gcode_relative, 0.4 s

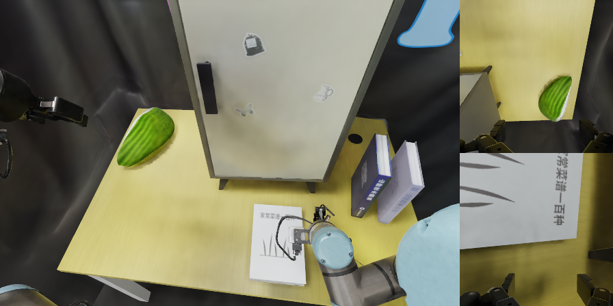R 404 -141 78, 50 -10 -86, 87 6 50, 75. L 380 444 538, 49 2 -87, -1 100 1, 88. Camera 57 34 884, 61 14 -78, 14 -99 -7

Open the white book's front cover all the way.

T1 G91 G1 X0.4 Y0.7 Z-1.9 A0.0 B0.0 C0.0 S74.8
